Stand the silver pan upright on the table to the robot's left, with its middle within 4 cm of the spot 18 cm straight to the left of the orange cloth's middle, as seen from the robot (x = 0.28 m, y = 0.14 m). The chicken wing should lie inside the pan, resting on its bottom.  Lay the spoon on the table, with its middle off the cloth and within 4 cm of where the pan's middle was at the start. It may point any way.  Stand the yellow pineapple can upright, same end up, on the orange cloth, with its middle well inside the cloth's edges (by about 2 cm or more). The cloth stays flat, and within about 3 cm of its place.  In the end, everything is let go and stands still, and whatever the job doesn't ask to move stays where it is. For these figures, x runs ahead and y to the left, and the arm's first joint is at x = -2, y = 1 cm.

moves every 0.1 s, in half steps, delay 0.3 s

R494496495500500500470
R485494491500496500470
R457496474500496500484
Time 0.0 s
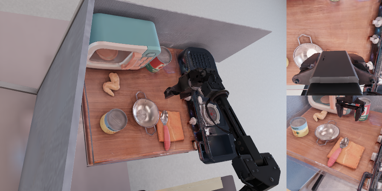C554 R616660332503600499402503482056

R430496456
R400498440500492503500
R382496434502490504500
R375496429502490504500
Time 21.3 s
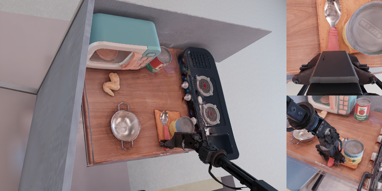C554 R623682298498598522401501489039

R500500500502500501461
R500500500500498500476
R500500500500500500478
R500500497499500502478
R500500500500500500478
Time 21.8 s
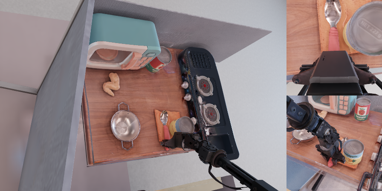C554 R623682298498598522401500489023

hold
hold
hold
hold
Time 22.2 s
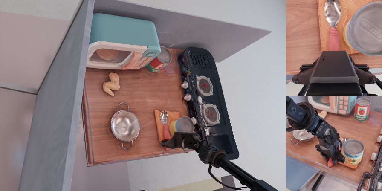C554 R622682298497597522401500489023

R500490500
R500480500
R497456508502496501490
R493440510500494500490
R460450525507482500490
R430468529507466500490
R419490536503456500490
R421504550501452498490
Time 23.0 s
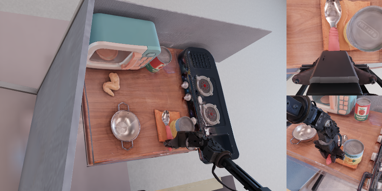C554 R622676298497598519401499487023

R451534541497466500490
R476554527496480499490
R493554512496494499490
R495544506
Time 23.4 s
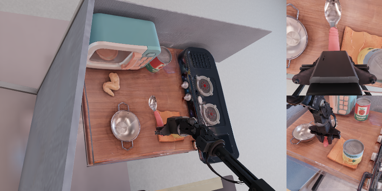C554 R609673307492597522407501462023

R496528502
R498516499
R497506500
R498506503
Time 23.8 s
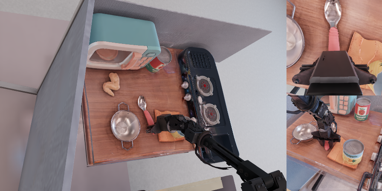C554 R608682310491598520410500457023

R498506503
R497504500
R497506500
R497506500
R497504500
R497504500
R497504500500498500515
R497504500500498500515
R500502500498500499511
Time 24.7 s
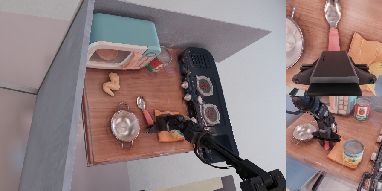C554 R608682310491598520410500457023

hold
R498502496
hold
hold
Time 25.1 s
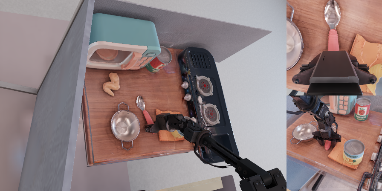C554 R607682311490597521410501457036

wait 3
R500490500500500500508
R500480500500500500508
R499446502
R499416504
R482418527506518502500
R467432543503532502500
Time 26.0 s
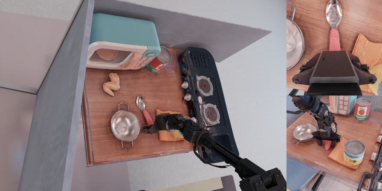C554 R607682309491598517410500456044

R435462561494540501500
R413482577493548500500
R400500580488548499500
R397506577484550498500
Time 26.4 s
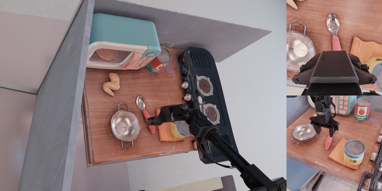C554 R603669315493598516403497474044

R403508577484548498500
R412510571484548498500
R441524550490536497500
R465536529493524500500
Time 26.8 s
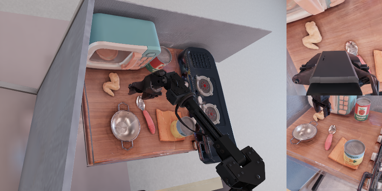C554 R583667332497600509401496515044

R487532510496514499500
R500526507
R502510504
R502498504
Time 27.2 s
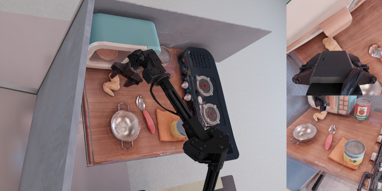C554 R572672340500600501407499537044

R502492507
R502490507
R501490506
R501490506
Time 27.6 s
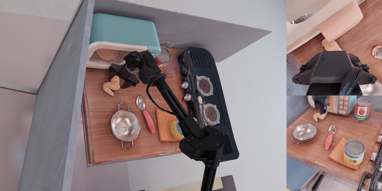C554 R572675340501600500407501538044

R502490507
R502490504
R502492504
R502494504
hold
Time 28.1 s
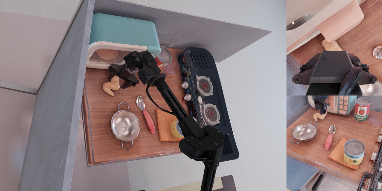C554 R572675340500600500407500538044

R502502501500500500512
R500506500500500500512
R501518498500500500506
R501524498
R500528497
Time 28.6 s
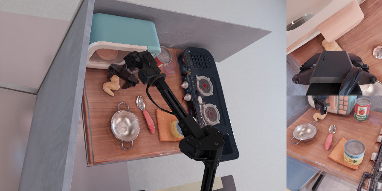C554 R572675341500600501408500538052

R501530498
R502530497
R502524497
R501512498
